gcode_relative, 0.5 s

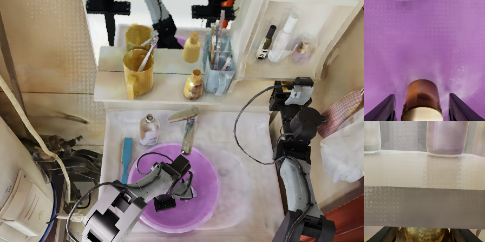R 553 -352 345, 100 -1 10, -2 -100 5, 47. L 313 -6 -60, -2 2 -100, -98 -22 1, 48. Camera -8 28 1058, 50 -9 -86, -3 -100 9

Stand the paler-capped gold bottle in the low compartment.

T1 G91 G1 X-0.2 Y-0.1 Z0.9 A0.0 B0.0 C0.0 S34.5
T2 G91 G1 X-0.1 Y0.5 Z-0.7 A-0.1 B0.1 C0.1 S48.5
